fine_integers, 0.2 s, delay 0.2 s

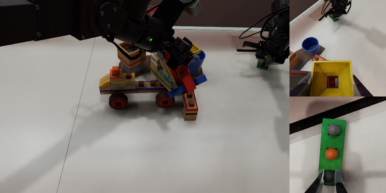R 556 -366 20, 36 -13 -92, -35 -94 0, 16. L 357 -46 214, 41 -69 -60, -85 -52 1, 56. Camera -74 40 533, 68 -2 -74, 0 -100 2
55613,-36569,1979,29660,-5308,5941,1605,35657,-4560,21439,21512,-12071,10789,5571

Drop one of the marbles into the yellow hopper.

54348,-35225,6742,29878,-4642,6249,0,35654,-4533,21905,21551,-12102,10741,6612
